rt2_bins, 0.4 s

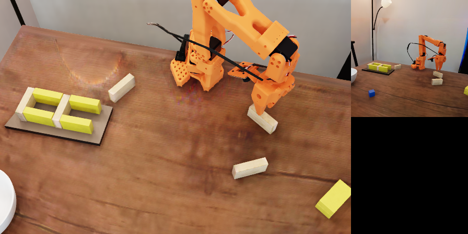R 66 148 54, 1 -3 -100, 80 -60 3, 22. Camera 529 74 700, -52 -11 -84, -21 98 0

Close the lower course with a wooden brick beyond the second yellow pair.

0 127 128 112 132 126 133 206
